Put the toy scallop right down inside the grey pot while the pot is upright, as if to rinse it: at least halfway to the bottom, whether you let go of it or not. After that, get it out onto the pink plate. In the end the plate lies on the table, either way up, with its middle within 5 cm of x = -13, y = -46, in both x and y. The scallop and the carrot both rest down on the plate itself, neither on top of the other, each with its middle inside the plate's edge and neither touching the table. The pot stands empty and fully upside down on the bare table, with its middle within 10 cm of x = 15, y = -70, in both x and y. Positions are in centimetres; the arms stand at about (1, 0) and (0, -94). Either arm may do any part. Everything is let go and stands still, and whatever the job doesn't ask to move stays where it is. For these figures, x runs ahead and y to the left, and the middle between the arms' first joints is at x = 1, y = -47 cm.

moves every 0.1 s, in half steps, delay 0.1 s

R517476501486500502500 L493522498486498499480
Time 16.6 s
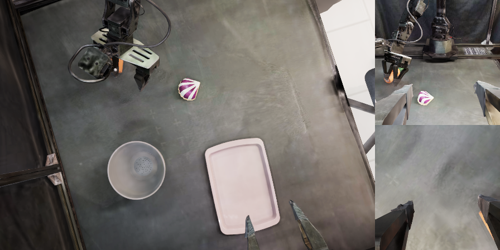C586 R466676286489585448416519550066 L532618226470506595595494530065

R537450502472500502500 L487546498470496500480
R534452499474498502500 L487536498476496500489
R545454496471496504500 L485532498473496500500
R554456500467496506500 L483536499467496500500
R571464500471492510500 L480544499460496498500
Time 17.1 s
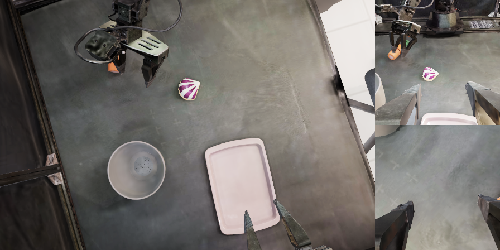C586 R472669287487575435416527548066 L531629225469525592595499532046

R578480502477490513500 L480546499459496497500
R576500506487494515500 L479542498461498495500
R573510506494492517500 L482542498461498495500
R566516507498494518500 L482540498461498493500
R558518507501494518500 L483538499461498493500
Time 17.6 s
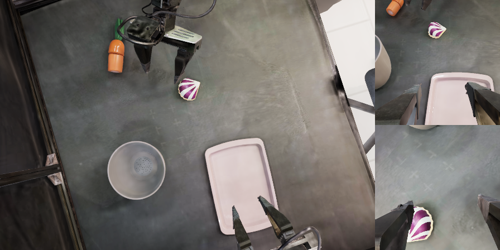C586 R488667287484565425410522538066 L528642223470555578594507532046

R548514505502496520500 L480536499462498491500
R541512503503496519500 L483536499462500491500
R538508500502496517500 L482534498462500488500
R540504496501496516500 L483534499462502488500
R541502495502496517500 L482532501464500487500
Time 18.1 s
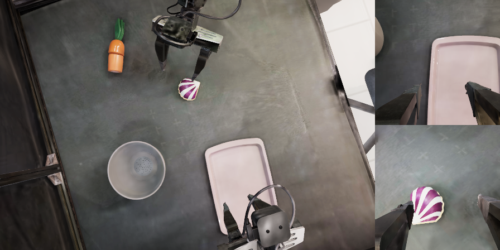C586 R497672290477564427407508536066 L525653221476580556595509528046

R544504495502496517500 L484532501465500486500
R533500494499498511500 L484528501467502487500
R519496494 L484526501469502487500
R509492492 L486522502472502487500
R509492492 L489516502479500489500
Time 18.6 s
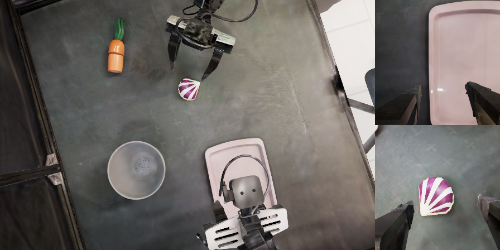C586 R502673290472563428406499535066 L523663220487594530597506524046

R510492491 L489510502483500491500
R510492491 L490500504490500495500
R509494495 L491498505493500495500
R507496496 L491500505493500495500
R504498499 L490502504490500495500
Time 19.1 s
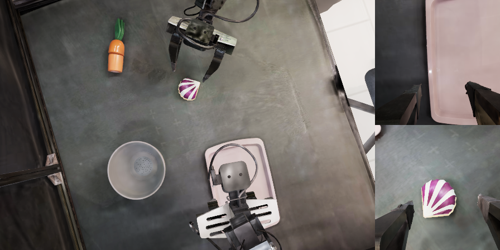C586 R502673289472563427406499534066 L522667219494598518598502522046

L490502504490500495500
L491500505493500495500
L491494505
L494490505
L494486505
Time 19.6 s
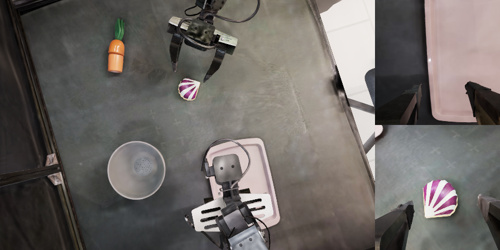C586 R503672289473563427406499534066 L521670219498599510598499522046

L494486505
L495486507
L494486505
L496486504
L497490503
L500492503
L499494501
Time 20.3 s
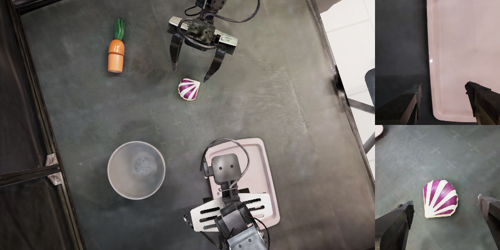C586 R503672289473563427406499534066 L521669219498599511598500522046

L500496503
hold
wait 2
R498514489501496499500 L492524500490502498500
R494526478501494499500 L483546499482502498500
R490536477501494499500 L480558496479502498500
